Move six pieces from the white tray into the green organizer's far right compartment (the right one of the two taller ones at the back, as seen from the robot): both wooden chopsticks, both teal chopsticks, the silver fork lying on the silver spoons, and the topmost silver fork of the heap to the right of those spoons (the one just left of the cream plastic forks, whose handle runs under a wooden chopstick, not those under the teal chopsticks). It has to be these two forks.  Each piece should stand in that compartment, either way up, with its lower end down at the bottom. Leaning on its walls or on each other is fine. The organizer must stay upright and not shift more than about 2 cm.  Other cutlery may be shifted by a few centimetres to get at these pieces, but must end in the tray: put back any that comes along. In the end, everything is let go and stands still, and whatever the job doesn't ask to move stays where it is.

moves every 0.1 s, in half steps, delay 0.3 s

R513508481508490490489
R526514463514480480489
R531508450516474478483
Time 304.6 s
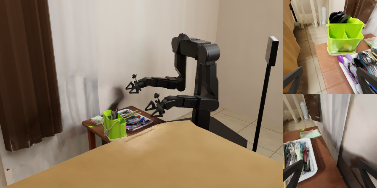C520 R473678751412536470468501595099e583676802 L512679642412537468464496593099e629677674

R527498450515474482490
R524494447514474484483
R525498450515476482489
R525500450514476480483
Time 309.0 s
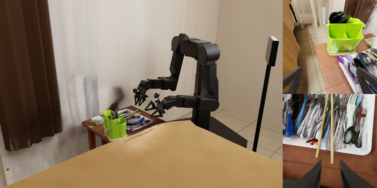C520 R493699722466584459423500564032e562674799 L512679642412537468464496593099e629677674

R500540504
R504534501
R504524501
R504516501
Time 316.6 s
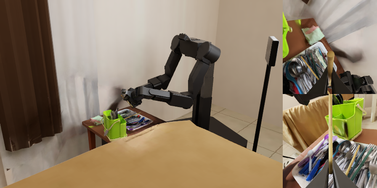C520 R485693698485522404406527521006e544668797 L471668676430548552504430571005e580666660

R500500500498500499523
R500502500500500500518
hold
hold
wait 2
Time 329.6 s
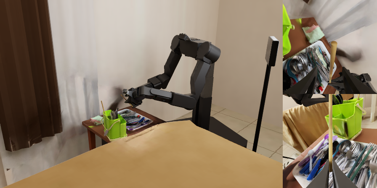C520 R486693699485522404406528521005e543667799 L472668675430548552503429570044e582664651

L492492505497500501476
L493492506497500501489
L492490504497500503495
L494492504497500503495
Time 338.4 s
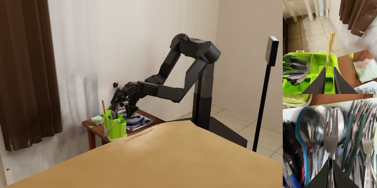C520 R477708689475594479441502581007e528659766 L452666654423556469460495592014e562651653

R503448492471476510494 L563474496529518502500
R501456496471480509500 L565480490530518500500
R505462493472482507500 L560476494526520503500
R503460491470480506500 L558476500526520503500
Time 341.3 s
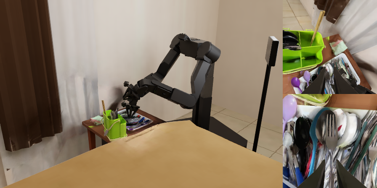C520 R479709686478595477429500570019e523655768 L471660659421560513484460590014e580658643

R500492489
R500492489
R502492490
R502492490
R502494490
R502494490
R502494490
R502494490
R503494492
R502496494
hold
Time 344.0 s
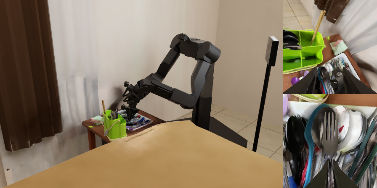C520 R478714685477595477429500571007e523655765 L471660659421560513484459590047e581658643

R499500502500500500494
R501486503 L510502514515510499500
R503470503498498499494 L521506531528520500500
R506444507488494504494 L527510525532518499500
R507426511479490505494 L530514524533518497500
R506448517483492505494 L519510513520510499500
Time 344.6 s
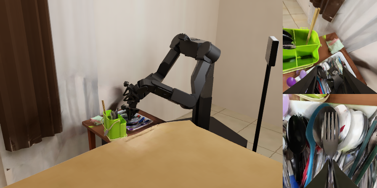C520 R479713685479595478429501570007e523655766 L471660662422558522490454588047e581659643

R508464514480490503494 L517508513522512498500
R509462503471486502494 L525512526531518497500
R500456506466486505494 L516516508518508496500
R490458509468486507494 L506516500508500496500
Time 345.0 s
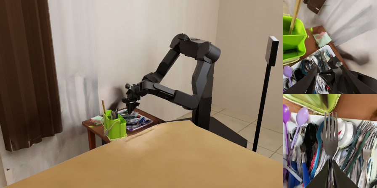C520 R480700685478591466424506565007e522655773 L476660668426552543501437578047e585661644

R493462508468486505494 L501506498
R495466507469486503494
R493466508469486503494
R492468510471486504494
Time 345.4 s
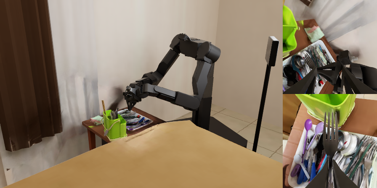C520 R479691682480579443416517552007e522656781 L478661671429548552505430571047e587662645

R490474511473488505494
R490480511477492504494 L499504502
R486488514485496501494 L501504503
R489498513492498499494
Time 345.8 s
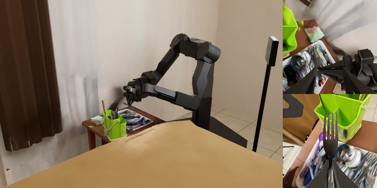C520 R479681680487562423410524535007e522655786 L478661670429548552504430571047e587662645

R487498512493498502494
R488492510490498503494
R483486511490498503494
R483486511490498503494
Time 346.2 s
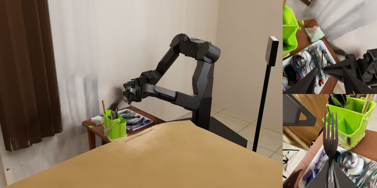C520 R479678680490552415408527527007e521655788 L479661670429548552504430571047e587662645

R481486510490498503494
R483490511493498502494
R483496513
R484498513
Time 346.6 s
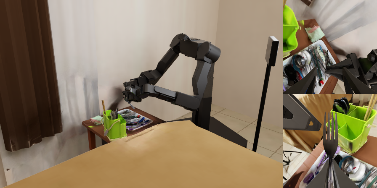C520 R479675679493545411406528521007e521654789 L479662670429548552504430571047e587662645

R489500513
R490500511
R490500511
R490498511
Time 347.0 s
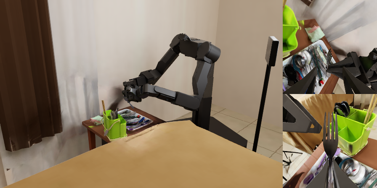C520 R479674679494543410406528519007e520653789 L479662670429548552504430571047e587662645

R490500511
R490500511
R490500511
R490500511
R490498511
R492500510
R496500505
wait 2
L478516513
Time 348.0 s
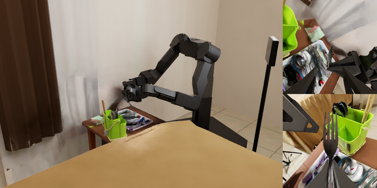C520 R477674680493543410406527520007e520653790 L479662670429548552504429571047e587663645

L456532526
L455538530
L466522522499502497495
L474512507498500499495
L482510502498500499479
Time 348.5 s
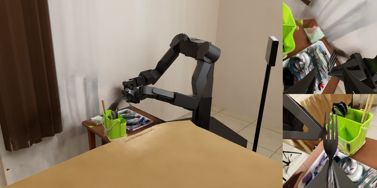C520 R477674681493543410406527520007e520653790 L475666673429547552504429570047e585663647

L490504505498502499482
L493500502498500499466
L494496500498500499476
L495498496498500499489
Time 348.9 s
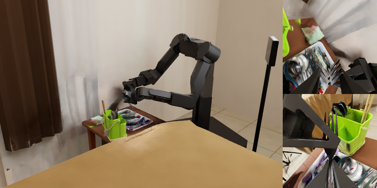C520 R477674681493543410406527520007e520653790 L471669676430548553504428570029e581662649

R503498497 L497494497
L497494497
L497494497
R503500499500500500514 L497494497
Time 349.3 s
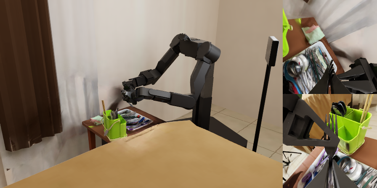C520 R477674681493544410406527521007e520653790 L471669676430548552503429570002e581662649

R503500499500500500510 L497494497
R503502497500500500508 L497494497
R503500497 L497496497
R503500497
R505500498
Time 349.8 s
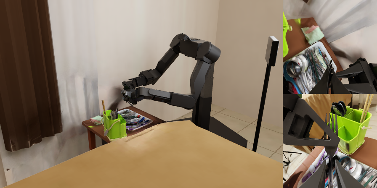C520 R477674681493544410406527521016e520653790 L470669676430548553504429570002e581662649

R500498528503502492500 L491482478487492501498
R498496557507506486500 L481462459473484503498
R494500556507506492500 L483456464477488504498
R496528541510510484500 L481444470476490508498
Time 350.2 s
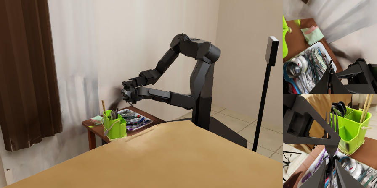C520 R477674681494544410406529521016e520653791 L470669676429549551503429571002e580661649

R497546526514514473500 L483452466470484506498
R493552525516516469500 L483444464468482507498
R489554524516516468500 L483436466465482508498
R487560523519516466500 L483436470466482507498
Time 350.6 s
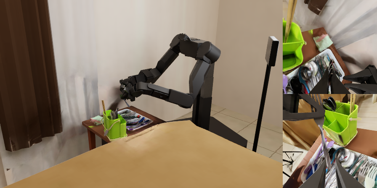C520 R473674691492550414411536529016e521652796 L466663669425556535495443582002e576658647

R488558521519516466500 L483440470466482507498
R484552522516518468500 L483442472466482507498
R480544520516518469500 L483446472468482507498
R479544518516516469500 L478450473468482507498
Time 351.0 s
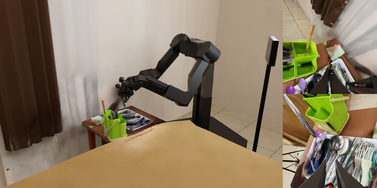C520 R470684697494562422425549544016e521653796 L462652661420559509484463592002e571653644

R479546516516516469500 L474454473466482505498
R490558505513514475500 L463466474469482503498
R500560494511510481500 L459480478474484501498
R509550488507506486500 L468494488481488499498
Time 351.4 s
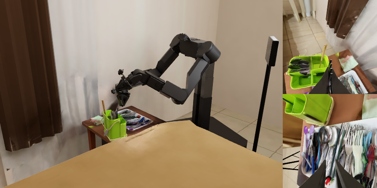C520 R466693702500571430443557559016e520653793 L458642654418554484471486595002e564647643

R510534484505502493500 L471502492485492499498e475490521
R510524484 L472506490487492500498
R513520483 L472508494494492500498
R513518483 L477502492494494500498
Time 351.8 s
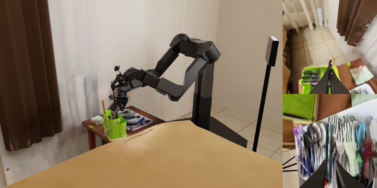C520 R465702703503575434455560566016e519653788 L452637649419549466462501593002e557641644

R512518485 L482500491494494500498
R511518487 L484502496491496501498
R510516489 L483502500493498502498
R510516489 L485504501494496500498
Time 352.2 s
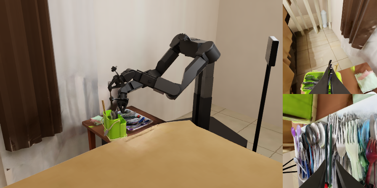C520 R466705701503575434456560566016e519653786 L447638647421547460458506591002e554640647

R510516489 L484500498494496500498
R510514491 L489498502
R509510493 L495500502
R508508495 L499500504
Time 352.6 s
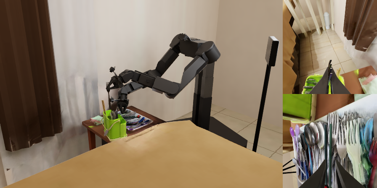C520 R466706700503575434456560566016e520653785 L444638646422544456456510589002e552638648

R508508495 L499500504
R507508494 L499500504
R508508495 L499500504
R508508495 L499500504
R508508495 L498500506
R508506495 L500500506
R508508495 L500500504
R508506495
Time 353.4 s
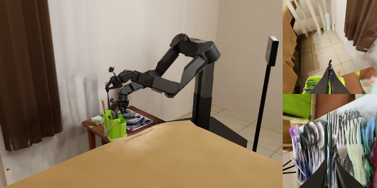C520 R467707700504575434456561566016e520653785 L443638646422544455455511589002e551638648

R508508495
R507506494
R508508495
R508508495
R507508494
R507508494
R508506495
R507506492
R507506492
R507504492
R507506494
R507506494
R507506494
R507506494
R507506494
R507504494
R503502497
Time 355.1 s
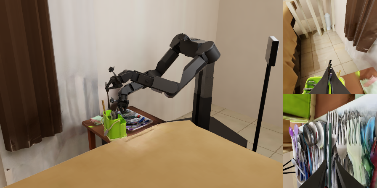C520 R467707700504575434456560567016e520653785 L443638646422544455455511589002e551638649

hold
hold
R503506497 L497530501
R507508494 L497560501501500498498
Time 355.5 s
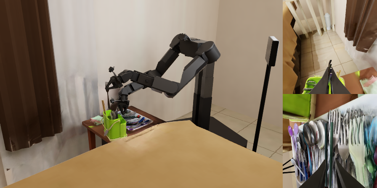C520 R467708699504576435455560567016e520653784 L443638646422544455455511589002e551638649

R509512493500502500500 L502590501505498493498
R507508494 L506578496505498491498
R510510495 L505570493503498491498
R510514497 L500568494502498494498
R512518496 L499582497505498493498
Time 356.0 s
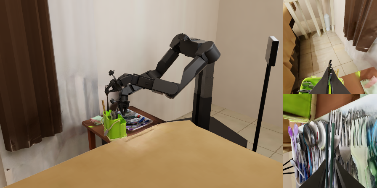C520 R467708698503575434455560566016e520654783 L443646647421543455456512589002e552640651

R511518500 L503568499505498491498
R511516500 L506572496504498489498
R511516500 L500572494503500492498
R511518498 L502586494503498491498
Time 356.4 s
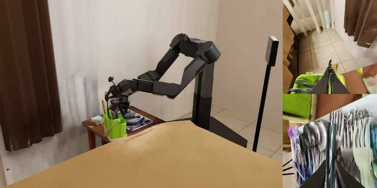C520 R468709696503575434455559567016e520654782 L442657647422545455456513589002e553643654

R511516498 L506570496505496491498
R511516500 L508556495505498493498
R509516499 L505542493
R509516499 L505534493
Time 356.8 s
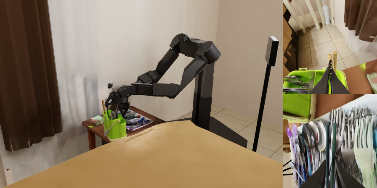C520 R468710696503575434455559567016e520654781 L441669647424547456457514589002e552644656

R509512499 L508526496504498495498
R506508502501500498484 L505514498503498497514
R506506502501500498484 L503508497503498499513
R506506502 L503508497503498499511
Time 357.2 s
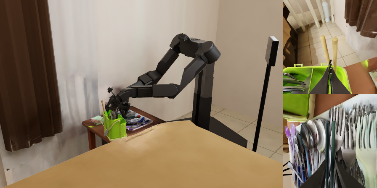C520 R469711695503576435455560567016e520654781 L442674647425548456457515589002e552645657

R505508504 L503508499
R505508504 L503508497
R505508504 L503508497
R505496504 L525490507504500500500
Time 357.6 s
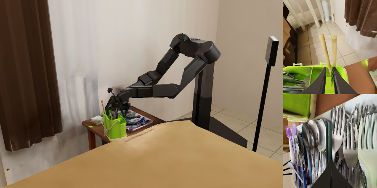C520 R469711695503575434455560566000e520654780 L442675647425549456457515589013e552645658

R506486507 L544472518507500498500
R507476505499498502500 L553452524505504504500
R511450504494492511500 L553448511513508505500
R510432512492488516500 L555452507521514506500
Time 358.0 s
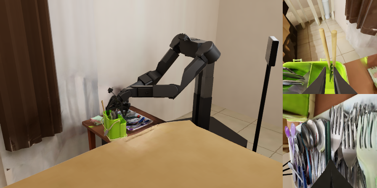C520 R469711695504576435456559567000e520654781 L445675649427552457457513589013e554646657

R510442514494490517500 L543466499519512505500
R509446499492486521500 L541472492522510504500
R514444486488478526500 L545476499529514502500
R513444481486476531500 L553472494529516502500
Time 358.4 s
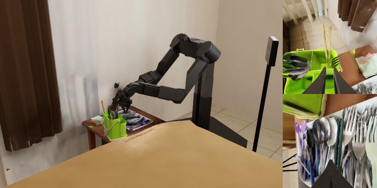C520 R472703695503575434449558563000e522655785 L454668654424556468463504593013e563652652

R511450483486476531500 L555476488530516500500
R513454481489476530500 L554472488531514503500
R509452480489478530500 L552470491531514503500
R508446479487476529500 L551476495529514502500
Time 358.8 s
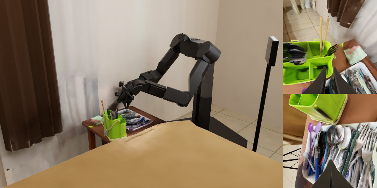C520 R474693692500569428432553551000e522655789 L462664657422561489475484595013e572655646

R504440478488476532500 L546480496529514502500
R499438478488478534500 L542488503530516500509
R502440477488478532500 L537494505528514500509
R500460489493486519500 L523496496517506500506
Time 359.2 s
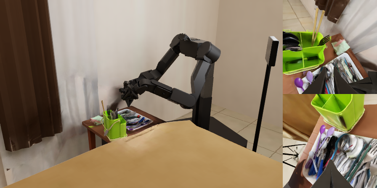C520 R478686687500563422416542534000e521654790 L471660660422561514487462591013e581658642

R494476500497494509500 L514502503517508500513
R492488505 L512506515522512499512
R492490505 L512514509518508496507
R492490505 L510522508515506495515
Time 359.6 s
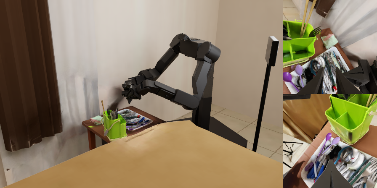C520 R479678683500558418407530521000e518651789 L476659663424556532496446584024e585660642

R492490505 L505516510514504497515
R492490505 L502512511513504499509
R492490505 L502512511511504498500
R492490504 L503514510512504496500
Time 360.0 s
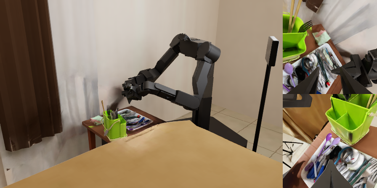C520 R479678683500557418407529520000e518651790 L478659667427552543501438578042e587661643

R495490502 L503514510513504499500
R495490502 L502512505510502497500
R495490502 L503512499506500496500
R495490502 L501506496
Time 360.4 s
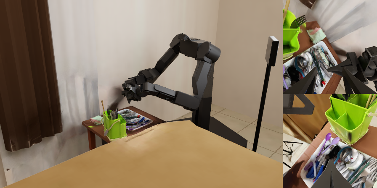C520 R479678683500558418406529520000e518651790 L478660670429549550504432573047e587662644

R495490502 L501504496
R496492500 L501504496
R498496499 L501504496
Re506506496 L501504496
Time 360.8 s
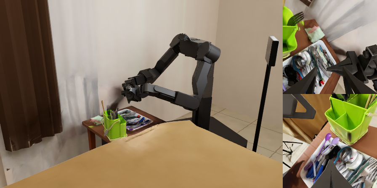C520 R479678684500558418406529520000e517651790 L478661671429549551504431572047e587662645

Re506506496 L503504499
hold
R506504496
R506504496
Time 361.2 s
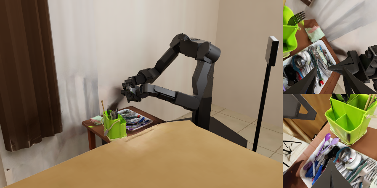C520 R478677684499558418406527520000e517650790 L478661670429548552504430571047e587662645

R506504496
R506504496
R506504496
R507504498
R506506500
R504506501
R502502501
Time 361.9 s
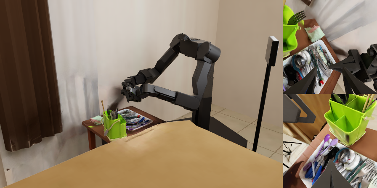C520 R477676684499557418406527520000e517650790 L478662670429548552504430571047e587663645

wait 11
R492514504512512496514
R483526506522524491506
R484524503524524492506
R485520501522522493500
